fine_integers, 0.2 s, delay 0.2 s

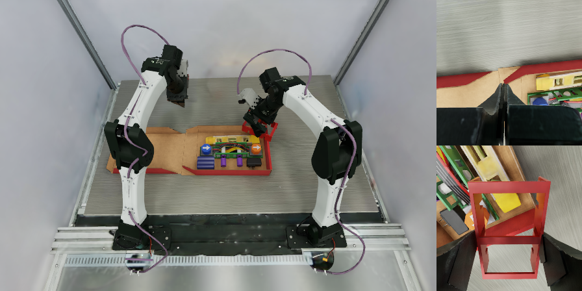R 400 -137 119, 17 35 -92, 88 -47 -1, 71. L 488 171 165, 44 -13 -89, -10 -99 9, 0. Camera -112 24 853, 50 1 -87, -1 -100 -2
40014,-13679,11887,-24770,-14852,-4924,7091,48779,17084,16512,29449,-1188,6897,0

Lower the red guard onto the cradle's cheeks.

37197,-8758,13024,-22030,-17866,-4605,2930,47463,19617,14709,30811,-313,5679,0
